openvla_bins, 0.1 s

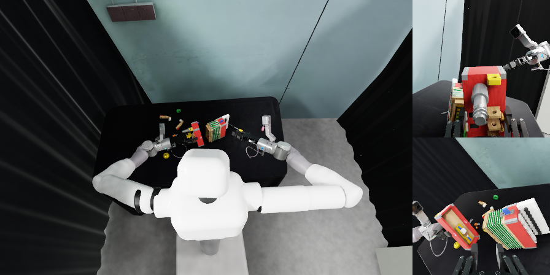R 162 -24 1204, -78 -35 52, 61 -24 75, 28. L -70 -16 1259, 95 -30 3, 25 73 -63, 60. Camera 1278, 0 -48 -88

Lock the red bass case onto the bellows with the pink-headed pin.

136 126 135 122 136 131 105 128 131 141 132 120 125 66
